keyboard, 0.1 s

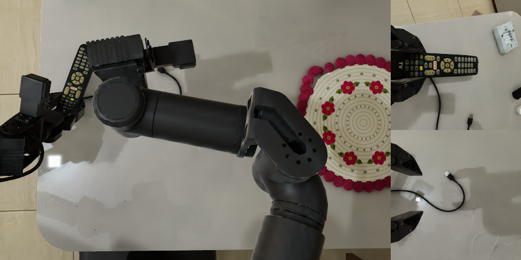R -100 779 137, 0 100 0, 18 0 -98, 70. L -280 837 109, 16 86 49, 95 1 -32, 48. Camera 902, 4 100 4, 100 -4 0

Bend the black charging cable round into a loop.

R> a14 f6 s1 e1 x11 L> a12 r2 s8 e1 x43
